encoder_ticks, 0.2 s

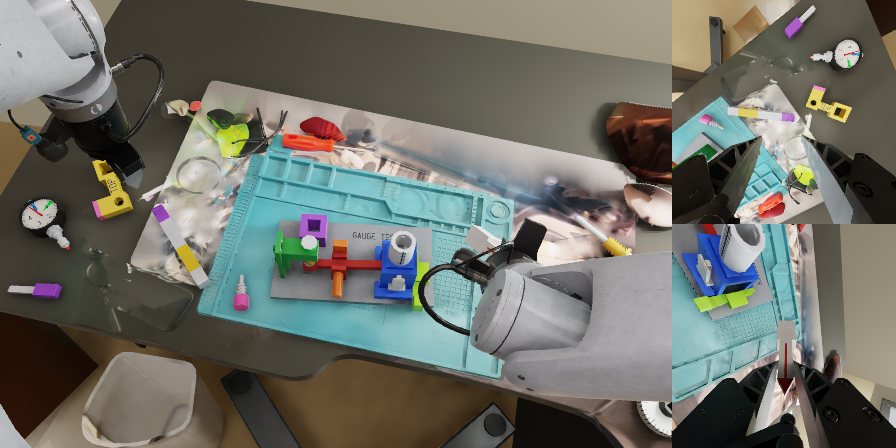R joints 25 -55 -50 -129 99 43 -52, 412 -133 144, 66 -9 -75, 72 -24 65, 16. L joints -41 -57 88 -75 89 -34 47, 455 393 169, -1 0 -100, 62 78 -1, 46. Camera 83 40 790, 47 7 -88, 16 -99 0
2332,1423,1474,578,3175,2541,1455,16,1587,1400,3046,1199,3064,1657,2581,46

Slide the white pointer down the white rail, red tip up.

2386,1366,1453,563,3135,2581,1534,0,1587,1400,3046,1199,3064,1657,2581,46
